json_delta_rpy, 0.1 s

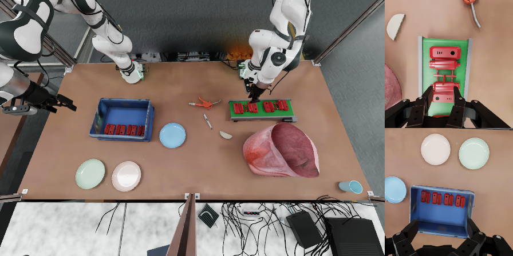R 567 -571 480, 1 4 -100, 7 -100 -4, 90. L 348 420 197, 0 0 -100, -100 -6 0, 40. Camera 869 24 1056, -34 -1 -94, 0 100 -2

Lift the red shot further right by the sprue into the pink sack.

{"left": {"position": {"x": 0.0, "y": -0.3, "z": 0.1}, "grip": 0.44}}
